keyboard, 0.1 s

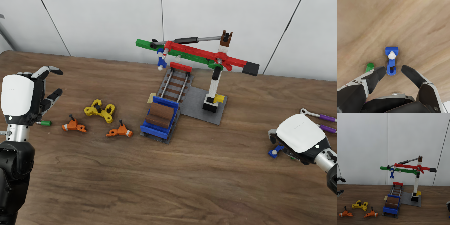R 315 718 270, 15 97 21, -69 -4 72, 24, tips -9 133 178, -6 178 172, -12 129 110, -34 125 105, -51 127 109. L -298 584 401, 53 58 62, 17 -78 60, 39, tips 55 126 171, 50 186 164, 41 132 105, 62 128 97, 78 128 96. Camera 759, -1 88 47, 100 1 0

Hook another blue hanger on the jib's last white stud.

R> z5 L> z6
